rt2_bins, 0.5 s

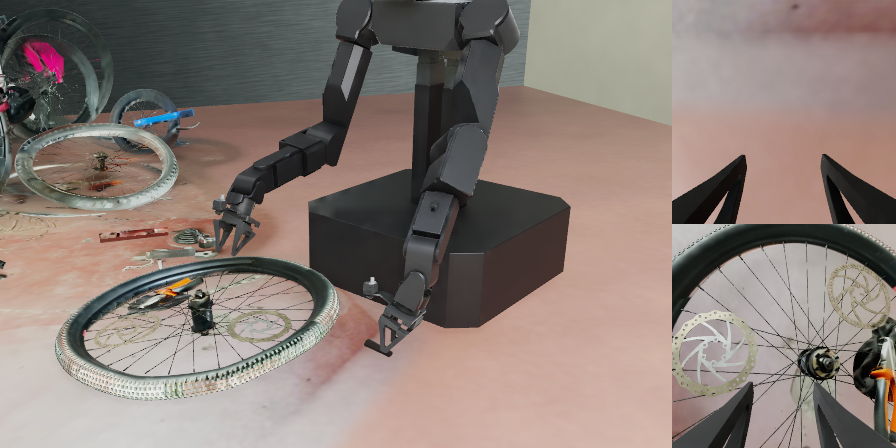R 656 -186 253, 56 8 -82, 21 -98 4, 46. L 606 296 148, 22 -28 -93, -95 -28 -14, 58. Base. Camera 1734 1150 938, -70 -63 -34, -67 74 0

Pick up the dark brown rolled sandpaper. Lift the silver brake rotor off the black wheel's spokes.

0 127 131 121 128 138 130 139 118 130 115 133 140 115 105 128 128 128
